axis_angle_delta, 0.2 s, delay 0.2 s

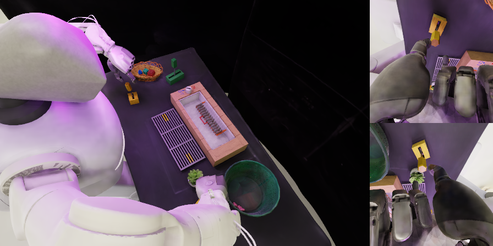R 342 -316 160, 7 -7 -99, -65 -76 1, 42, tips -52 -70 200, -48 -121 199, -26 -77 97, -6 -79 92, 12 -86 83. L 289 312 158, 7 9 -99, 78 -62 0, 44, tips -51 70 197, -48 125 197, -27 81 94, -5 83 90, 13 89 80. Camera 208 -429 891, 24 47 -85, 89 -46 0

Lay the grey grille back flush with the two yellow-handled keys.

right position: 0.0 0.0 -2.6; rotation: -0.97 0.23 0.07 0.1; gripper: 4.4; thumb: 0.0 0.0 0.0; index: 0.0 0.1 0.0
left position: -0.6 0.0 -2.5; rotation: -0.31 -0.95 0.00 2.5; gripper: 4.6; thumb: 0.0 0.0 0.0; index: 0.0 0.0 0.0
